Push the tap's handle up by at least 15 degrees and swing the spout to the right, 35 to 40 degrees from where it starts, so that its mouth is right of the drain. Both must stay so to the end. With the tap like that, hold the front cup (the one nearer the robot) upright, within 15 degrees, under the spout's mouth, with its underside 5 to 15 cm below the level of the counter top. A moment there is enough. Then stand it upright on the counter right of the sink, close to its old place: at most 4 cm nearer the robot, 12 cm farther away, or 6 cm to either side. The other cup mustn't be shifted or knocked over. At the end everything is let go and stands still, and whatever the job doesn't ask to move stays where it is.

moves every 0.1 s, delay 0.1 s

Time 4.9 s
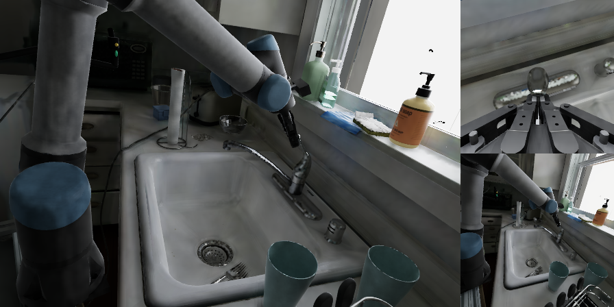C524 R560580452550587501502500400001

R500489501
R489484503
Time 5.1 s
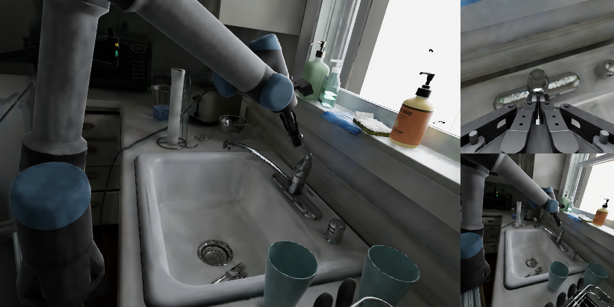C524 R561580452550587501502500400001

R475473516
R464462528
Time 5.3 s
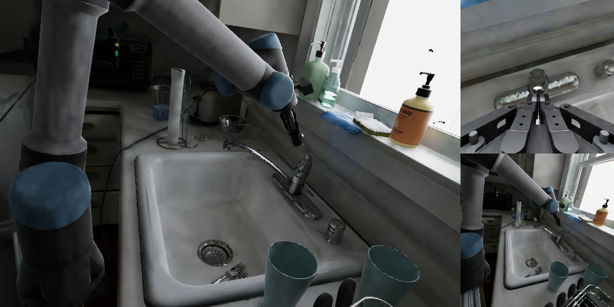C524 R560579452550587501502500400001

R468467527
R477473521
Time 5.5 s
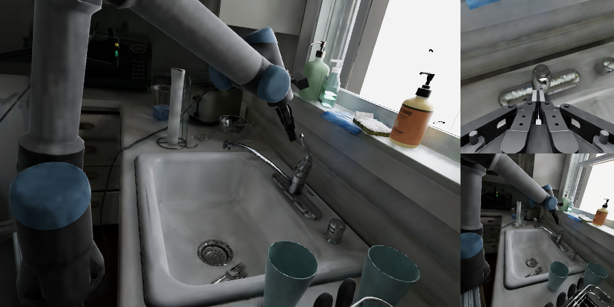C524 R556575455549587501502500400001

R487482513
R494488507
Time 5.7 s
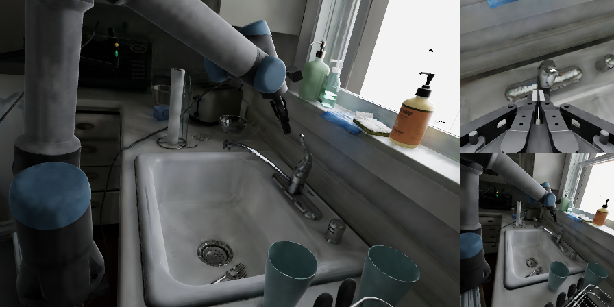C524 R552572458549587501502500400001

R498491504
R499493502
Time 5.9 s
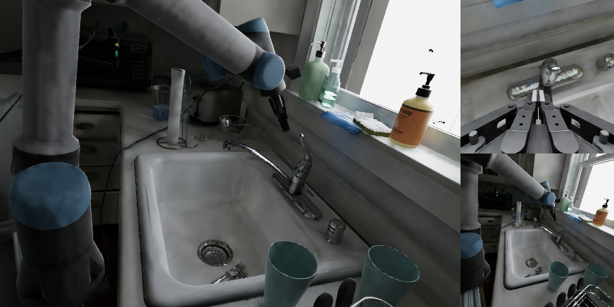C524 R551571459549587501502500400001

R500494501
R501496500
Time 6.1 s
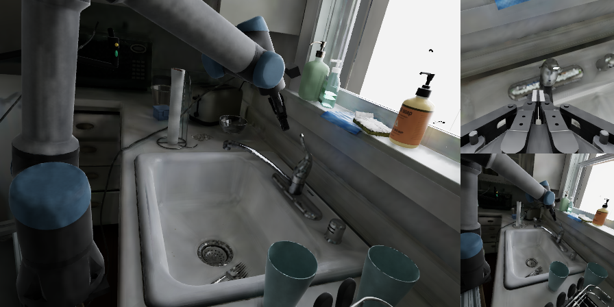C524 R551571459550587501502500400001

R501498500
hold
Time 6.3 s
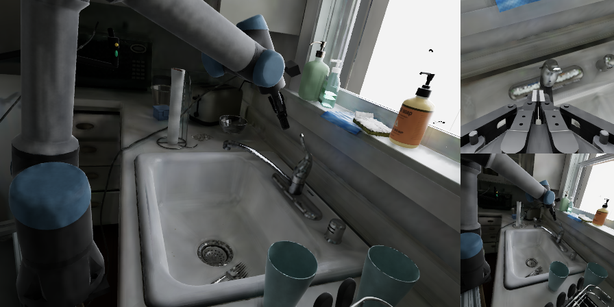C524 R551570459550587501502500400001

hold
hold
